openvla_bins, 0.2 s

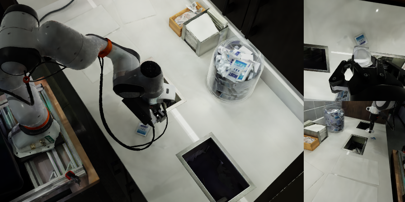R 5 57 1568, 3 48 88, -64 -66 39, 66. Camera 1484, 0 -48 -88

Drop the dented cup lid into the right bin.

146 142 121 129 128 128 75
